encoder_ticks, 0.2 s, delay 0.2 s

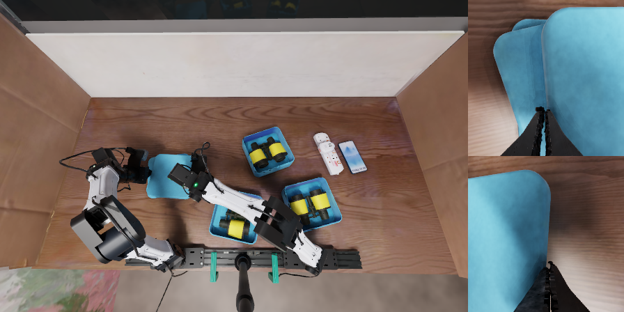R joints 61 129 105 -40 16 60, 307 193 84, 45 22 -87, 0 -97 -24, 0. L joints 34 103 68 -47 26 41, 325 393 73, 35 -26 -90, -18 -96 21, 0. Camera 65 28 898, 38 1 -93, 0 -100 -1
2742,3511,3241,1593,2227,2727,0,2435,3220,2821,1514,2347,2516,0

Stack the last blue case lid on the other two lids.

2751,3551,3306,1613,2175,2714,0,2438,3255,2848,1499,2404,2537,0
